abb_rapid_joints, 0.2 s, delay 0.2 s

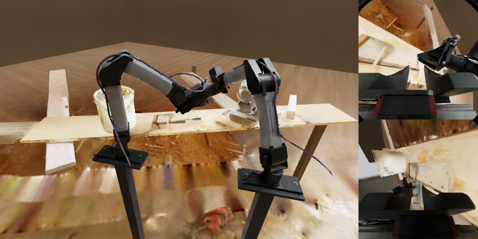R joints 32 120 88 -16 -41 41, 353 66 113, 9 83 -55, 19 -56 -81, 27. L joints -63 89 54 -24 -70 -96, 284 76 143, 92 27 -29, 40 -71 58, 43. Camera -561 -95 586, 82 21 -53, 24 -97 0
T_ROB_R: MoveAbsJ [32.4,119.6,88.4,-15.6,-40.7,40.6], vmax, fine, tool0;
T_ROB_R: g_MoveTo 27.2;
T_ROB_L: MoveAbsJ [-62.9,89.4,53.9,-24.2,-70.0,-95.9], vmax, fine, tool0;
T_ROB_L: g_MoveTo 42.9;

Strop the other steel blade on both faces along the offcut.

T_ROB_R: MoveAbsJ [32.4,119.6,88.5,-15.6,-41.3,40.6], vmax, fine, tool0;
T_ROB_R: g_MoveTo 0.0;
T_ROB_L: MoveAbsJ [-62.7,90.1,54.5,-24.7,-70.6,-96.5], vmax, fine, tool0;
T_ROB_L: g_MoveTo 43.8;
